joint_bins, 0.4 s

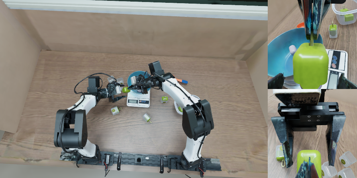R joints 26 115 89 -30 -61 -67, 359 78 201, -14 90 -41, 94 25 22, 3. L joints 3 97 49 -2 64 62, 362 117 154, 33 -88 -34, -94 -25 -24, 61. Camera -18 32 928, 46 3 -89, 5 -100 0

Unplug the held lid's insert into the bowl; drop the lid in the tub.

128 128 128 128 128 128 0 128 128 129 126 128 129 171
